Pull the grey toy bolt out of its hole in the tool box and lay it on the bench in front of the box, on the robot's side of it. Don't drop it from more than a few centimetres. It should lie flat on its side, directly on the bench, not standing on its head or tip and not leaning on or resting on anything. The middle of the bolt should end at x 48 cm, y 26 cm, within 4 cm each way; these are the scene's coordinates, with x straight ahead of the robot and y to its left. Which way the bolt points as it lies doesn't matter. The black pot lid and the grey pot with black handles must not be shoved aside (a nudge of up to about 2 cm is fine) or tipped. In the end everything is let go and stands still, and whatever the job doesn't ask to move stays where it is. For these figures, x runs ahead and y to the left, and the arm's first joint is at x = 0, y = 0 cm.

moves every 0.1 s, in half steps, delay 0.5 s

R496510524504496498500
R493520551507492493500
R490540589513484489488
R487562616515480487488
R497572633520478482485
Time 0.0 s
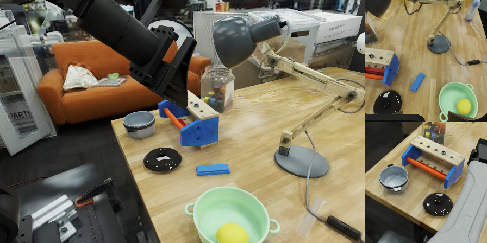C529 R496541348563565542554503416073

R508572646524478478500
R520574651530478473482
R526570652531478469500
R534564651537476464486
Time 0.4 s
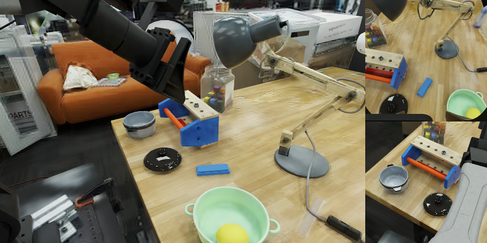C529 R493545360561560551562504422054

R539556653540472460500
R541546639538474460495
R540534625537476462500
R534514601527482471500
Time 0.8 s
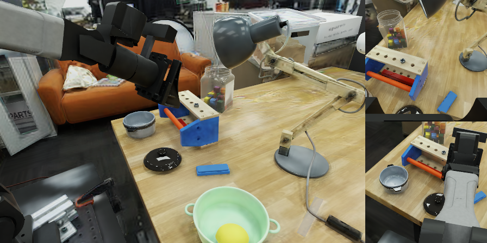C529 R492561385557547567574505433035

R534496585522488478500
R526478564516494482500
R518484546511496487500
R504504524503496494500
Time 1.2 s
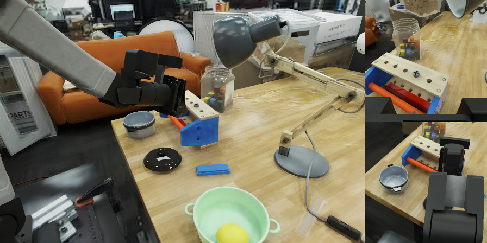C529 R498575402554533577581504442032

R499520510
R494528503494498501500
R494528503494498501500
R494528503494498501500
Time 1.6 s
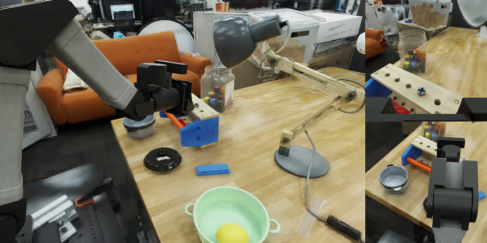C529 R503573413554519582584502445032

R494528503494498501500
R494526501494498503500
R496518500
R498508498
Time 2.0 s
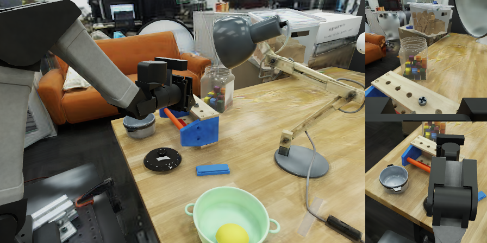C529 R503572414554517583584502445032

R498504498
R498504498
R500504498
R500504498
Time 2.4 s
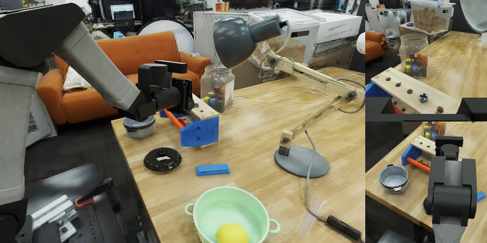C529 R503575414553519583584501446032

R500504498
R500504498
R500504498
R500504498
R500504498
R500504498
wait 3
R507504513
R515508527
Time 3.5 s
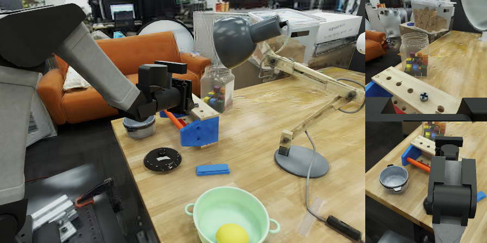C529 R503575414553519583584501446032

R524512546
R530512557
R527506554
R522506546
R517502531
R512500521
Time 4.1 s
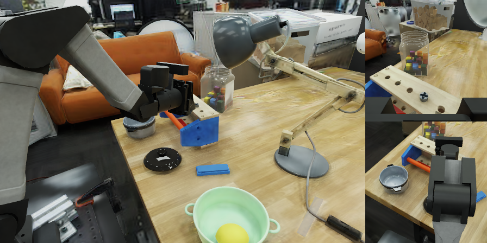C529 R505577417552521583584501446032

R507498513
R505494510
R503494508
R503494506
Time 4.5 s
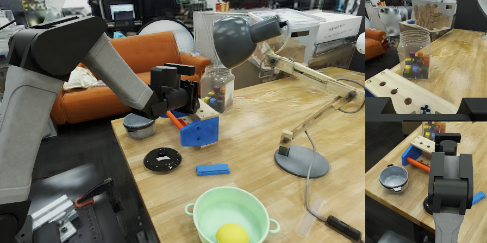C529 R508580425552520583585501447032

R503494506
R503494506
R503494506
R502496504
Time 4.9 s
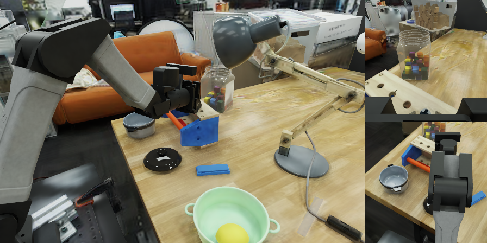C529 R509580425552521583585501447032

hold
hold
hold
hold
hold
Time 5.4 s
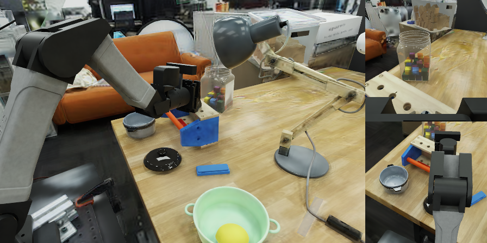C529 R509579426552520583585501447032

R500500500500498500468
R498500500500498500468
R498500500500498500481
R500498500500500500485
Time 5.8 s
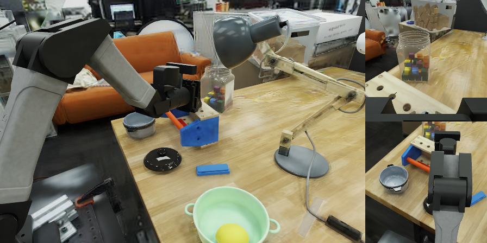C529 R509579426552520583584501446032

R500498500500500500485
R500498500500500500485
R500490500
R500480500
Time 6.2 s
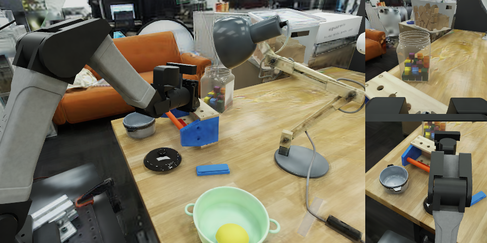C529 R509579426552520583585501447015

R500458500
R500436500
R498416498
R496396498
R483394494508500495490
R469404487507500493490
R450438477506500495490
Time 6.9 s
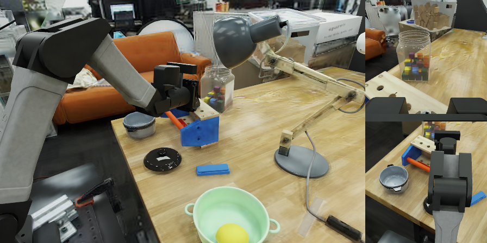C529 R509579426552522583585501447015

R433472470
R441498469
R457504474
R482486482506504497490
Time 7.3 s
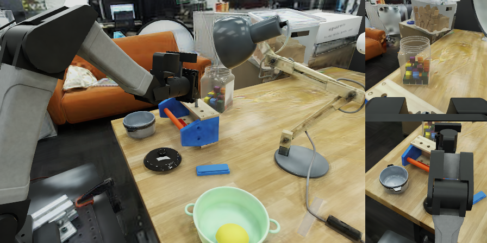C529 R509568426552521583585501447015

R495466488510504495490
R501452494511504493490
R502450496511504493490
R499454494512504495490
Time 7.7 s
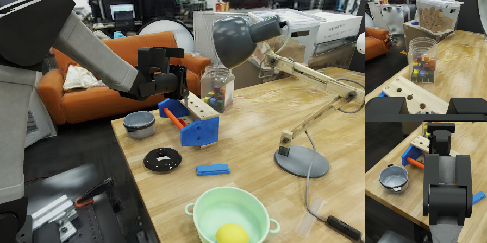C529 R498570423550524583586500449015

R500456496512502495490
R498462496510502495490
R498476498508500497490
R498496498
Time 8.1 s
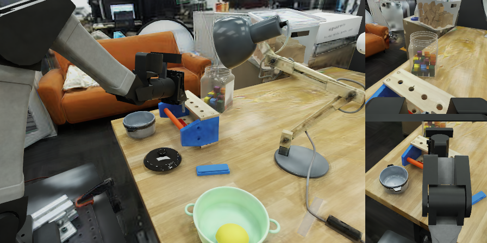C529 R498571422551525582585500448015

R498510498
R498514498
R500510500
R500510500
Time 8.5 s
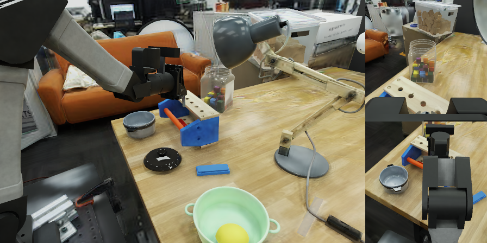C529 R498564422552519583585500447015

R500510500
R500510500
R500510500
R500510500
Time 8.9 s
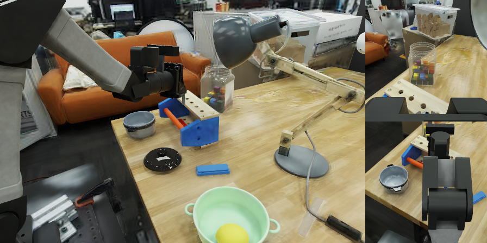C529 R498565421552519583585501447015

R500508500
R502508498
R500508500
R500508500
R500508500
R500508500
R500508500
R500508500
R500506500
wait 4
R498500498487498495490
R494502497475494488490
R487504495454484480490
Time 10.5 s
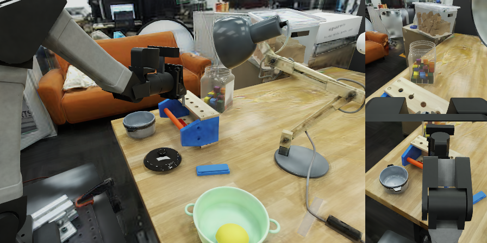C529 R498566421552520583585501447015

R480496496443476469490
R471494493432466464490
R462500485426460461490
R458508478422454461490
R455512474422450461490
R453518470424444463490
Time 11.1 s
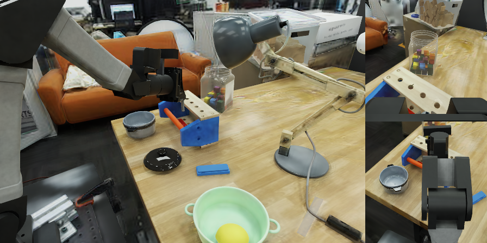C529 R497570421549533581587488452015

R453526470424438465490
R453536470427434469490
R455544472427430473490
R455552472429424477490
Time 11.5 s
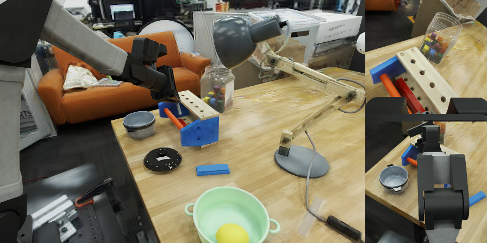C529 R490574420539554574590462481015

R455554472432420480490
R458552476438416484490
R462548481443414487490
R469546487447410493490
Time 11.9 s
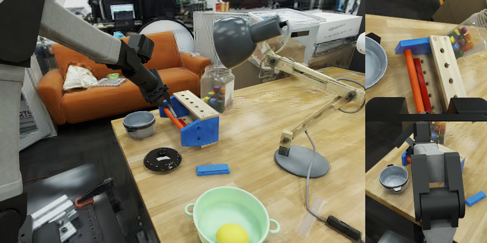C529 R483579416528573562583449522015

R473544492451408497490
R482546496456406502490
R488548497458404506490
R504554504469420509490
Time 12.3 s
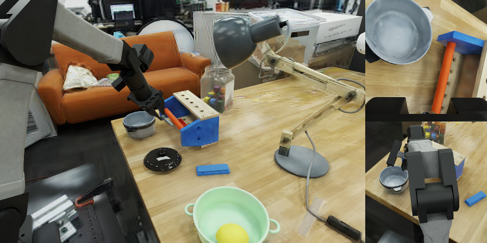C529 R477588412513590543563460566015

R521560506477438508490
R533554505486460505490
R535544511494476503490
R527524513500484500490
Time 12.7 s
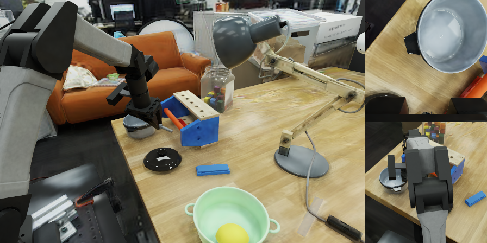C529 R474597411498598522529480594015

R522508520506488499490
R514498519506492499490
R509498515506494499490
R507498513504496500490
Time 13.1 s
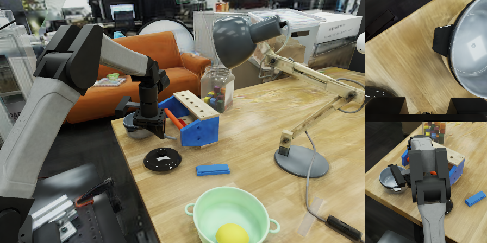C529 R478608411489599509508492599015

R507498511504496500490
R507498511504496500490
R507498511504496498490
R507498509
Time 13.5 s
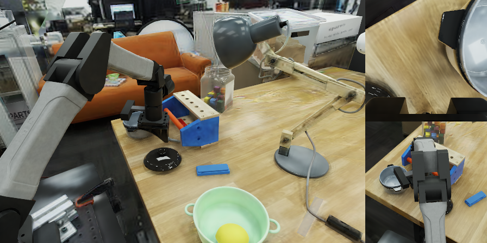C529 R480609412489599509505492600015

R505498508
R505498506
R505498506
R504498504
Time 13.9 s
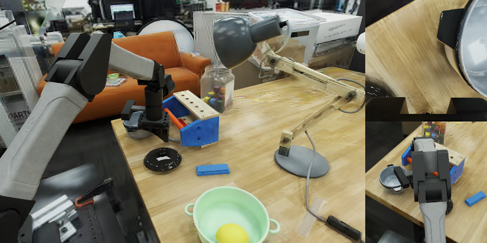C529 R480609412489599509504491600015

R502498504
hold
hold
hold
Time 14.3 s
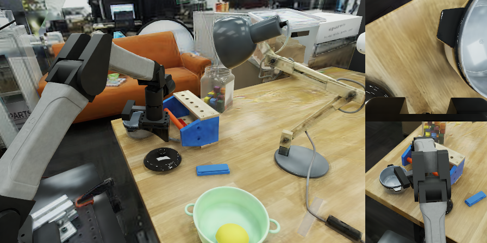C529 R481610413489599509503491600015

hold
hold
R500498500500500500514
R500498500500500500513
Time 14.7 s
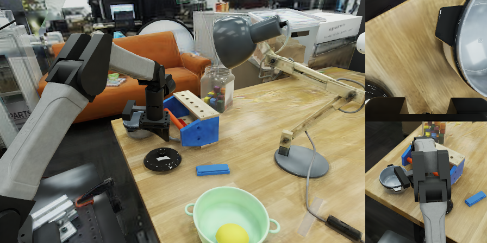C529 R481609413489599510503490599015

R500498500500500500512
hold
hold
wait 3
R500488496
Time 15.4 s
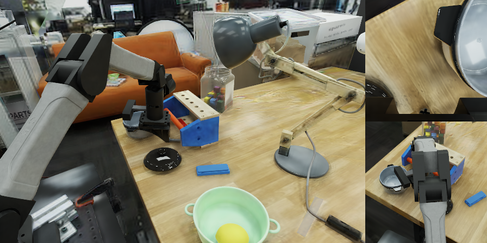C529 R481609413489599510503490599026

R501476494
R501446490
R501418486
R498382482
R492352479
R488348481506498497500
R484362481506498497500
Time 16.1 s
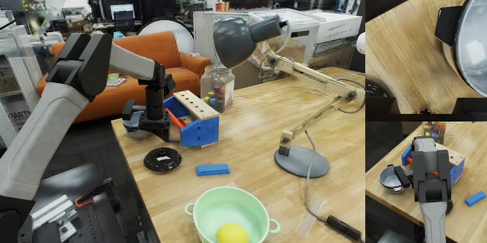C529 R481609413489599509503491600026

R484408481
R484452481
R488476483
R491480489
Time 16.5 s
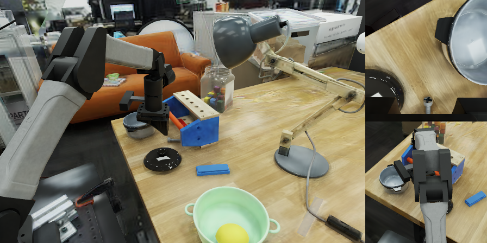C529 R481592411489599510503490599026

R493480493
R493480495
R496480496
R496480498
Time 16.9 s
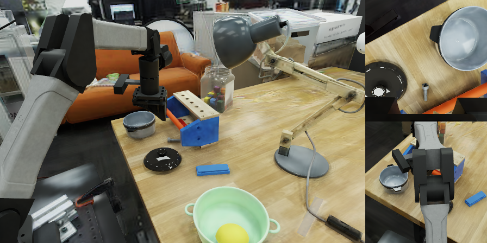C529 R480586410489599510503490599026

R498484498
R498494498
R498504498
R498508498
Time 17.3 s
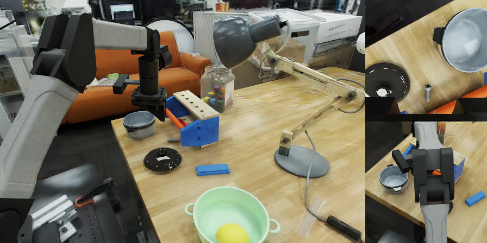C529 R480585409489599509503491600026

R498508498
R498506500
R498506500
hold
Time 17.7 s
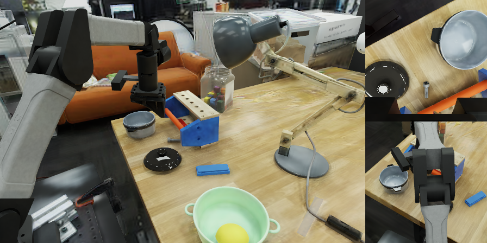C529 R480582409490599511503489599026

hold
hold
hold
hold
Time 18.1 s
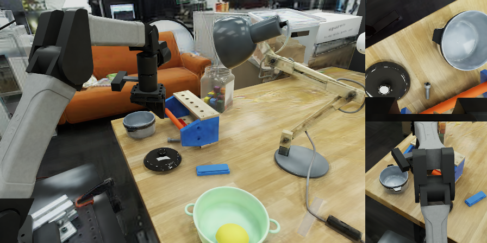C529 R479583409489599510503490599026

hold
hold
hold
hold
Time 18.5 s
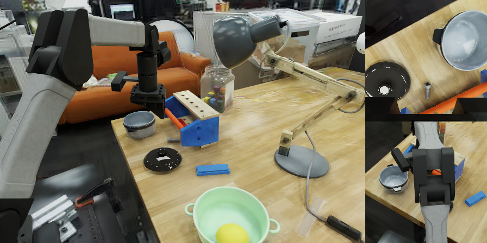C529 R479583409489599510503490599026

hold
hold
hold
hold
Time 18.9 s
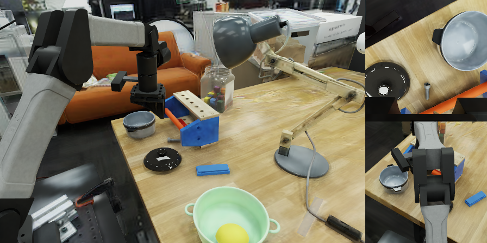C529 R479583409489599511503490599026

done
